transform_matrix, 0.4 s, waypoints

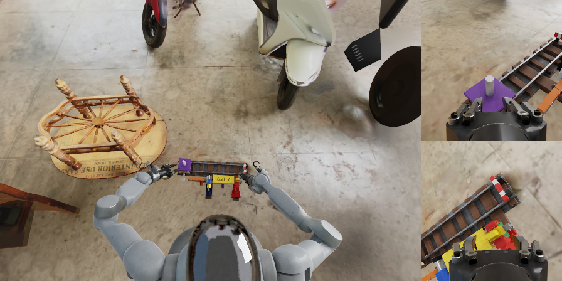R 482 -171 193, 37 21 -91, -53 -76 -38, 64. L 583 262 141, 53 -55 -64, -72 -70 1, 34. Camera 46 17 1541, 47 1 -88, 0 -100 -1
right matrix: 0.768 -0.526 0.366 0.482 -0.618 -0.759 0.206 -0.171 0.169 -0.384 -0.908 0.193; gripper: 0.064
left matrix: 0.453 -0.716 0.531 0.583 -0.458 -0.698 -0.550 0.262 0.765 0.006 -0.644 0.141; gripper: 0.034

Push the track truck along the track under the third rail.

right matrix: 0.898 -0.124 0.422 0.473 -0.237 -0.945 0.227 -0.226 0.371 -0.304 -0.878 0.188
left matrix: 0.452 -0.716 0.531 0.582 -0.459 -0.698 -0.550 0.263 0.764 0.005 -0.645 0.141
